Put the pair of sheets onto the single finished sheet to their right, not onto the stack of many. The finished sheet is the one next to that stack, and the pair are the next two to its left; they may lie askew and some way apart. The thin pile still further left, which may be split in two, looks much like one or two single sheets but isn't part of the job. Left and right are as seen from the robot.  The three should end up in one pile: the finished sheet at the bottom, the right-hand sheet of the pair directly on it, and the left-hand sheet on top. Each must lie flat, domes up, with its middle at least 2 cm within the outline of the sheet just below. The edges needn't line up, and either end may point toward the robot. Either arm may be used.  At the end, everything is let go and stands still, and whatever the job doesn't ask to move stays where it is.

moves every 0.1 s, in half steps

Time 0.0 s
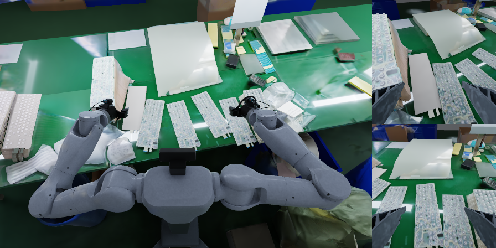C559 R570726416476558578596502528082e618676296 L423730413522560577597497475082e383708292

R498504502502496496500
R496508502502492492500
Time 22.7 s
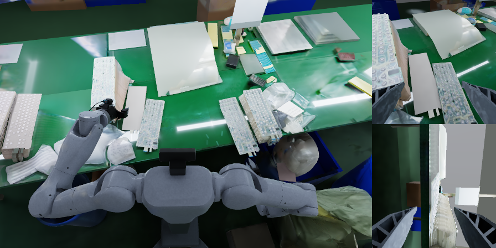C559 R594793367477509597498400508052e613709295 L423730413522560577597497475082e383708292

hold
hold
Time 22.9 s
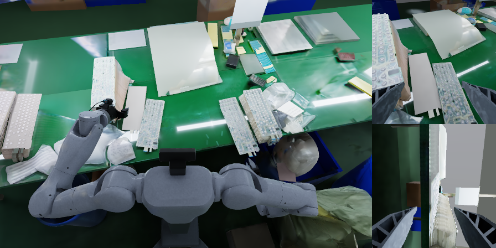C559 R594793367477509597498400508052e613709295 L423730413522560577597497475082e383708292

hold
hold
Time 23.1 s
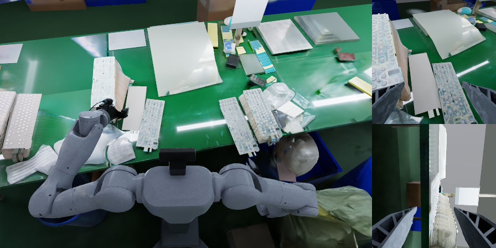C559 R594793367477509597498400508052e613709295 L423730413522560577597497475082e383708292

done
